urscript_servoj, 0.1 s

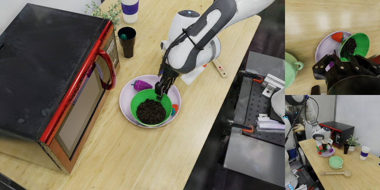R joints 7 14 9 -142 48 162 -16, 470 147 61, 8 31 -95, 25 91 32, 38. Camera 339 714 972, 19 -50 -84, -94 -35 0
servoj([0.1246, 0.2492, 0.1565, -2.4841, 0.8410, 2.8267, -0.2800])
rq_move(144)

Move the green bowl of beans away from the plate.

servoj([0.1223, 0.2769, 0.1635, -2.4656, 0.8576, 2.8388, -0.2968])
rq_move(143)
